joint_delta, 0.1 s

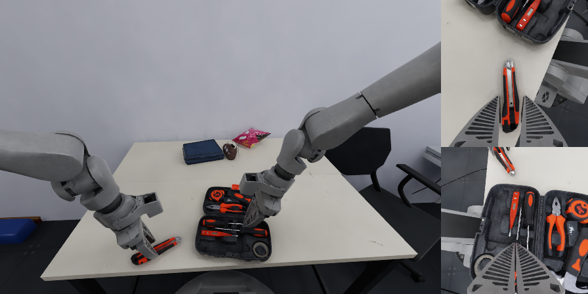R joints 52 -37 -149 -120 71 -21 19, 254 -70 66, -1 34 -94, 100 3 0, 0. L joints -59 74 158 -136 -69 50 -6, 195 238 39, 9 -18 -98, -89 -45 0, 45. Base. Camera -117 27 615, 85 -2 -53, -2 -100 0

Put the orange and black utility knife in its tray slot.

L512495496505500493506502 B500500500
